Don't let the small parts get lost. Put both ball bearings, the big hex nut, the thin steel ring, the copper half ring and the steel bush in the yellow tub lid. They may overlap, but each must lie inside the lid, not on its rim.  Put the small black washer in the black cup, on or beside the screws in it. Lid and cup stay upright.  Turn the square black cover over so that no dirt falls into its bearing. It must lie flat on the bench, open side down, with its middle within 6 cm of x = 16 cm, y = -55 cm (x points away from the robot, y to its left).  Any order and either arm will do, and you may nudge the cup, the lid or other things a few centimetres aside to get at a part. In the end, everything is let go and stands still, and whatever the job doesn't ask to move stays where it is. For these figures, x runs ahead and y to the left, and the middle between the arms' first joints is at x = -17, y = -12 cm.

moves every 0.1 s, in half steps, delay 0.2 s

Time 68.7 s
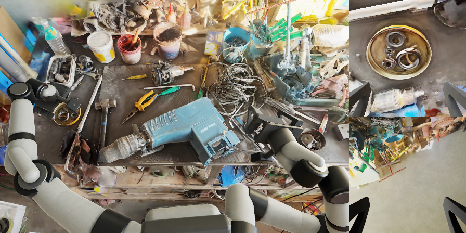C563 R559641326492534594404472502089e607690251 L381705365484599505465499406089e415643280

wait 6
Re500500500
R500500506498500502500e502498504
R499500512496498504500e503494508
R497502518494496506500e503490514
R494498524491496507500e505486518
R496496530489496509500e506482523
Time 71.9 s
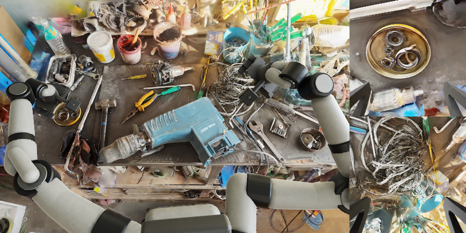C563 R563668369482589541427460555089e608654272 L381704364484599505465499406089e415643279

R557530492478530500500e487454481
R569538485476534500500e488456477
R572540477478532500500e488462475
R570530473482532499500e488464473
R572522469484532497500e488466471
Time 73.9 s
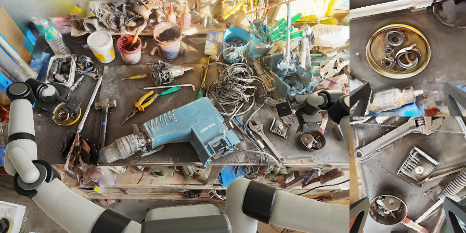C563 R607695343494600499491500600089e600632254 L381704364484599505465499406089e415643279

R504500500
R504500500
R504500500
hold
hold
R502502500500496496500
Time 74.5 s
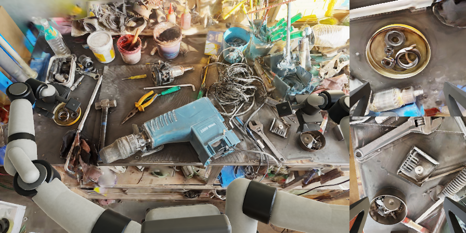C563 R607695343494600500491500600089e600632253 L381704364484599505465499406089e415643279

R502504502502492496500
R498510502505484492500
R496516502505476490500
R494522504507468488500
R492524505509464487500
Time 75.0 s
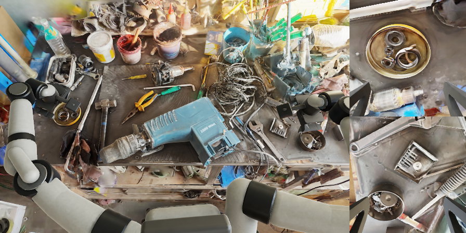C563 R608696344498600503486497599089e600631253 L381704364484599505465499406089e415643279

R492526501509464485500
R490528501507462484500
R492528501507462484500
R492528503507462486500
R490528501507464486500
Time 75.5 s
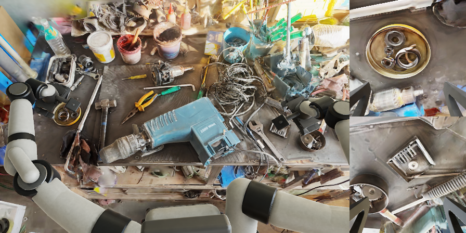C563 R608701345510599513456492589089e599631252 L381704364484599505465499406089e415643279

R490526501509464485500
R490528501507462484500
R492528501507462486500
R492520499503478492500
R490518495502482494500
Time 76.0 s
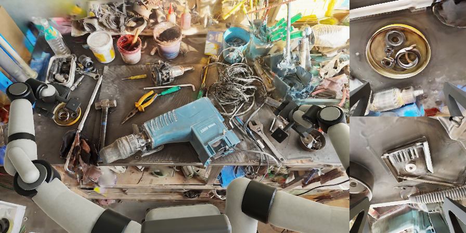C563 R607706347518595527429493570089e599630252 L381704364484599505465499406089e415643279

R492516499505478490500
R492518499505476490500
R490518501503476492500
R492520499503476492500
R490518497502482494500
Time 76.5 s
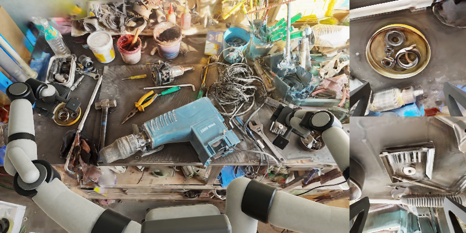C563 R607709348520591535417496556089e598630251 L381704364484599505465499406089e415643279

R490514495500486496500
R492508497500492498500
R496506498
R494508496
R494506498
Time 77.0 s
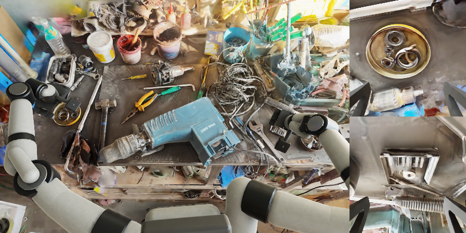C563 R606711348519590540411499545089e598630251 L381704364484599505465499406089e415643279

R494506498
R494506498
R494506498
R494506498
R494506498
R494506498
R496504498
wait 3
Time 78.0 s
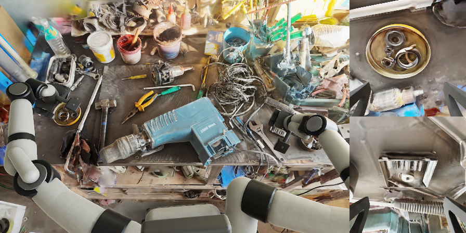C563 R606712348519590539411499545089e598630251 L381704364484599505465499406089e415643279

hold
R500512500
R500524500
R496534500
R494532502
R494522504
R494518504
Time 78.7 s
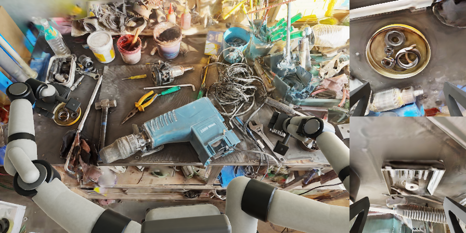C563 R607717347520590539411501546089e598631252 L381704364484599505465499406089e415643279

R494516506
R494518504
R494518502
R494516504
R494516504
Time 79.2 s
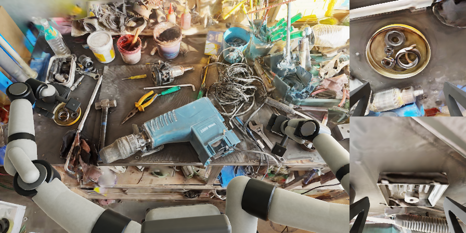C563 R607721347520590539411500546089e599632254 L381704364484599505465499406089e415643279

R494514504
R494510502500500502460
R494504504500500502460
R494500504500500500460
R496500504500500500460
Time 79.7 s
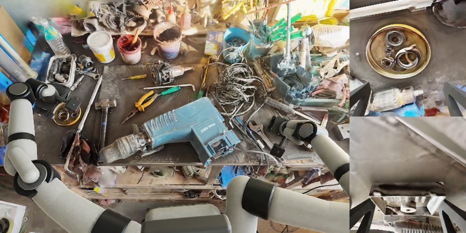C563 R607724347520590539411500546073e600633255 L381704364484599505465499406089e415643279

R496500504500500500460
R496500502500500500460
R496500502
R496500502
R498500502
R498500502
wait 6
R498494502
R498488502
R498480500496502502490
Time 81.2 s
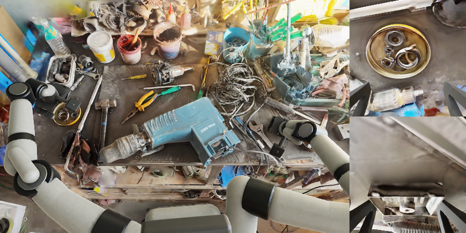C563 R606724347520590539411500546071e600633255 L381704364484599505465499406089e415643279

R500474500494506504490
R502468504489512507490
R508470505485518507490
R502476504481522511490
R498484502479524514490
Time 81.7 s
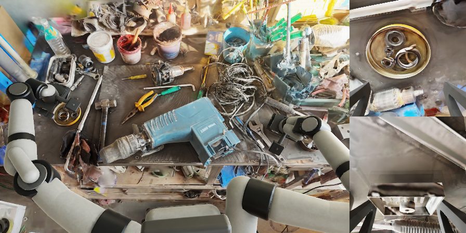C563 R605720347518594531414500551071e600634255 L381704364484599505465499406089e415643279

R500486502479524516490
R500490498479524518490
R500492496478524520490
R500490498480526521490
R500490498482526521490
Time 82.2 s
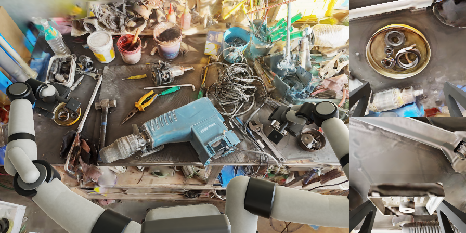C563 R603716347508599509427500568071e603639261 L381704364484599505465499406089e415643279

R500490498482526521490
R502490496484526521490
R502490498484526523490
R504490496486526523490
R504492498486528523490
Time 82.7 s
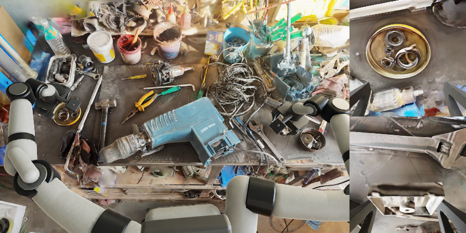C563 R602714345488599492444500583071e605644265 L381704364484599505465499406089e415643279

R502492496488528525490
R504496496488526525490
R504498494488526525490
R504498496490528527490
R504498500492528527490
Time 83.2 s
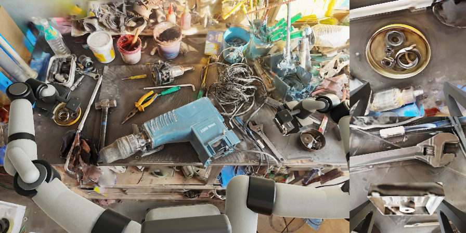C563 R601712345464592487463499593071e606646266 L381704364484599505465499406089e415643279

R506500500492528525490
R502500502492526527490
R504500502494528528490
R506500502496528528490
R506500504498528528490
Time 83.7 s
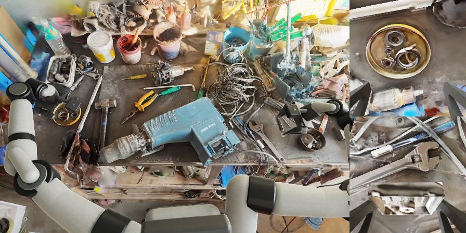C563 R600711345439579492485499599071e606648267 L381704364484599505465499406089e415643279

R507498509500530526490
R507500509502530526490
R510504507502530526490
R512508505504530526490
R510510503506526523490
